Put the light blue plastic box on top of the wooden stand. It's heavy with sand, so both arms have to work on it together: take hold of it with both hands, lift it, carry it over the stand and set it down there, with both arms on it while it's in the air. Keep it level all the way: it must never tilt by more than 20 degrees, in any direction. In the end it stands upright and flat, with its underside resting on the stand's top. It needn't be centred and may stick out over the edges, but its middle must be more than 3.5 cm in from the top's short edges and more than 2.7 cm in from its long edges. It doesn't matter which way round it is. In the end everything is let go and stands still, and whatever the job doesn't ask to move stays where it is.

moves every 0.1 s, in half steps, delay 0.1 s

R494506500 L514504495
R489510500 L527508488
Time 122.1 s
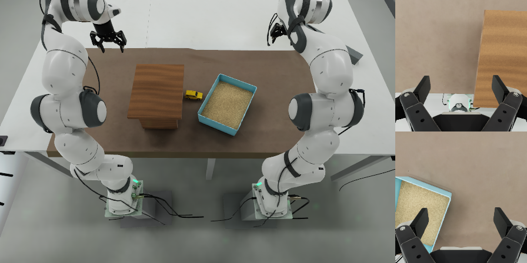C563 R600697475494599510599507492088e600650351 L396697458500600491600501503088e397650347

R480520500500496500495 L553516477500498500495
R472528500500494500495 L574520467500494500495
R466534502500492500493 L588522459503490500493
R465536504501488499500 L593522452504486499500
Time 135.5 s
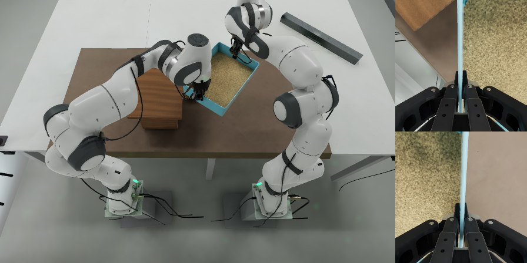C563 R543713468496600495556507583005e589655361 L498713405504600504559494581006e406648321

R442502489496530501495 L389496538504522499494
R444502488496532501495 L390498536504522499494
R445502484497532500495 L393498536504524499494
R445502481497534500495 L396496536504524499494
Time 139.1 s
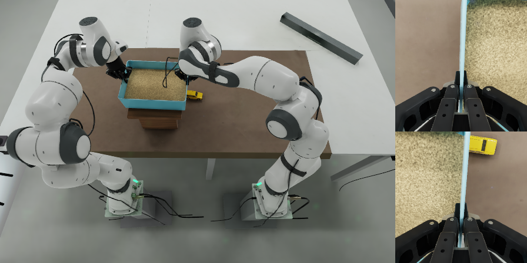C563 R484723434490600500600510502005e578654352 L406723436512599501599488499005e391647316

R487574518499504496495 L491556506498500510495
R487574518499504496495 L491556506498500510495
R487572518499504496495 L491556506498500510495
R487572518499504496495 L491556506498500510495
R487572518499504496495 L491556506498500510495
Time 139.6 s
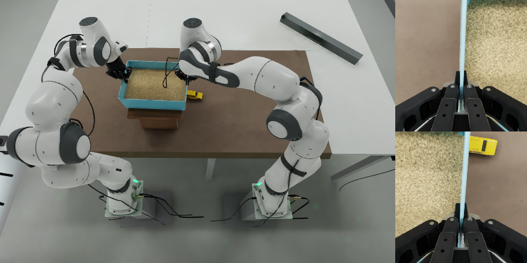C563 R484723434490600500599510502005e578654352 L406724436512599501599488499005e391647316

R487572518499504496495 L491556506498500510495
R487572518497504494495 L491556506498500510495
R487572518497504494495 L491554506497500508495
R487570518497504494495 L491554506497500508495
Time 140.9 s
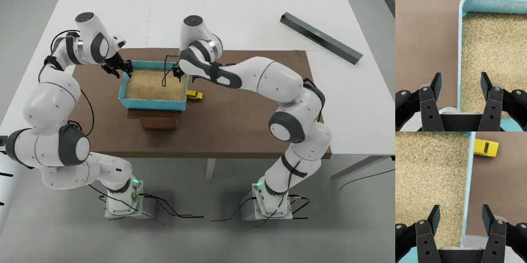C563 R483716433488599503599512503060e579653349 L406716438512599506599488498060e391648315

R504468513492506491500 L497466480484498510500
R501472516490508490500 L497468483484498510500
R500486517489508491500 L497480486484496510500
R497496520490508490500 L497490489484496510500
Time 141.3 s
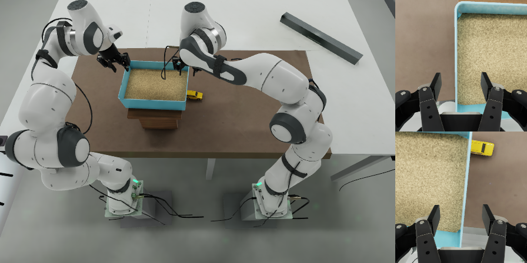C563 R485702431488599504599512503060e579652348 L406703437512599506599488497060e391648314

R494524525490508490500 L499514490484496510500
R492544527490508490500 L499532493484496510500
R490562530490508490500 L499546493483496511500
R491568531489506489500 L499552493483496511500
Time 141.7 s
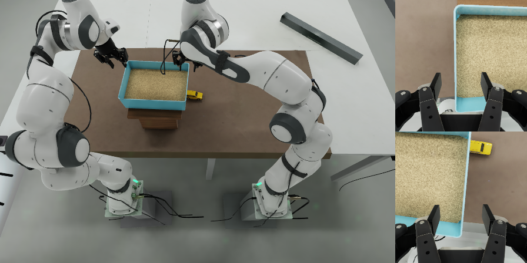C563 R485695430488599504599512503060e579652348 L406697437512599507599488497060e391648314

R491570531489506489500 L499552493483496511500
R491568531490506490500 L497552494483496511500
R488564531489506491500 L496546499487496510500
R488560525490504493500 L499536501490498507500
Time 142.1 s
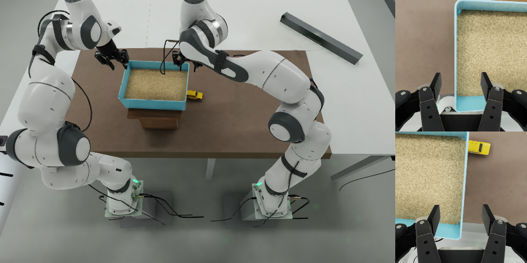C563 R485697432490599504599510501060e578653350 L406701436510600502600490499060e392647316

R490552518492502494500 L497520500496500504500
R493540510493502496500 L497506497
R497526503 L496496496
R501510499 L497492494
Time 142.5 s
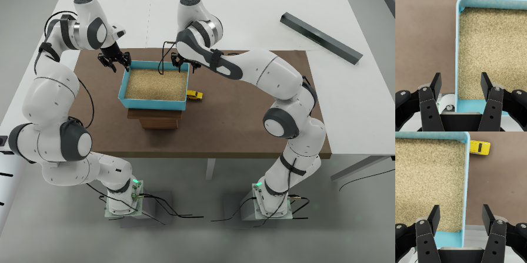C563 R484703435492600500600508500060e575656354 L406705437507600499600493499060e392647318

R504498496 L497492494
R506494494 L497492494
R506496494 L497494494
R506498494 L499498496
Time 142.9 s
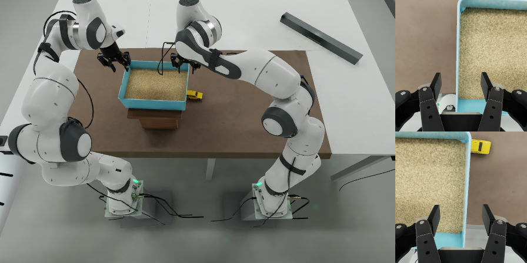C563 R483704435492600499600508499060e575656355 L406704436507600500600493500060e392647318

R507498496 L501502496
R507498496 L503504497
R507498496 L503506497
R507500496 L501504499
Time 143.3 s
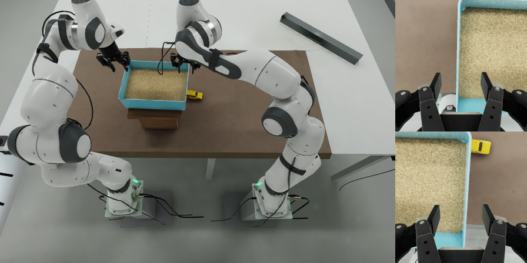C563 R483703435492600499600508499060e575656355 L406703436508600500600492500060e392647317

R506502497
R506504497
R504504499
R503504500
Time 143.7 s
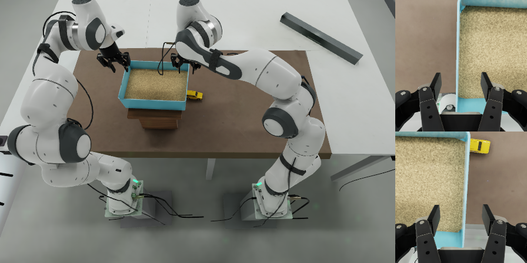C563 R484703434493600499600507499060e575656355 L406704436508600500600492500060e392647317

R501502504
R500500506
R500500506
R499500504
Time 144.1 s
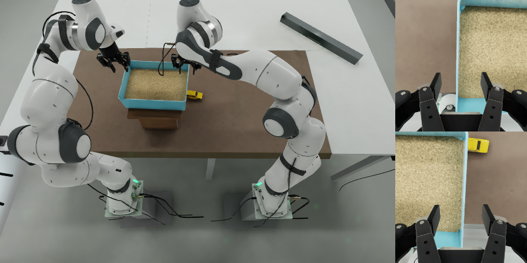C563 R484704434493600499600507499060e575656354 L406704436508600500600492500060e392647317

R497500503
R496500501
hold
hold
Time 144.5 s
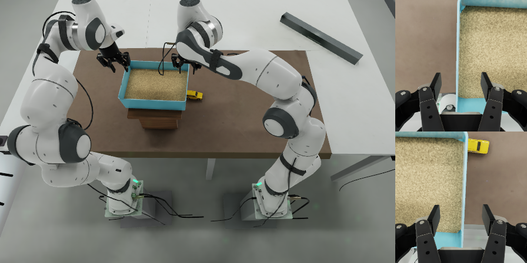C563 R484704434493600500600507499060e575656354 L406704436508600500600492500060e392647317

hold
hold
hold
hold
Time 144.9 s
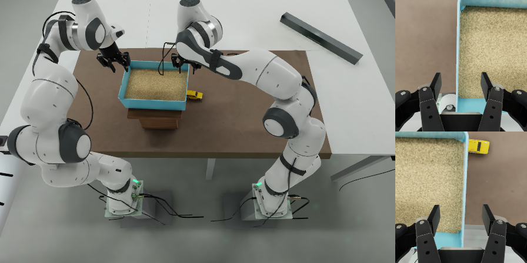C563 R484704434493600500600507499060e575656354 L406704436508600500600492500060e392647317

hold
hold
hold
hold
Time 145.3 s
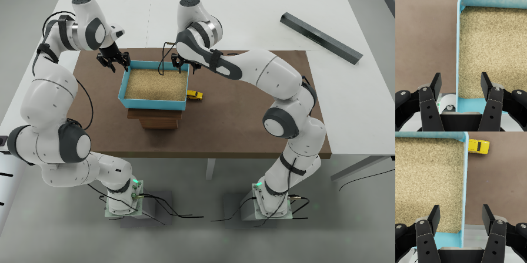C563 R484704434493600500600507499060e575656354 L406704436508600500600492499060e392647317

hold
hold
hold
hold
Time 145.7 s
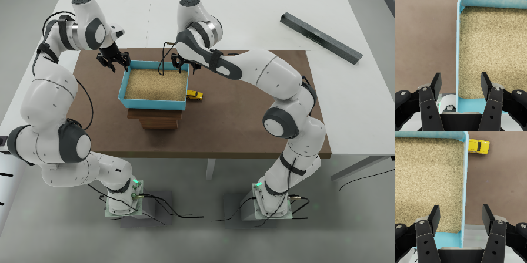C563 R484704434493600500600507499060e575656354 L406704436508600500600492499060e392647317

done
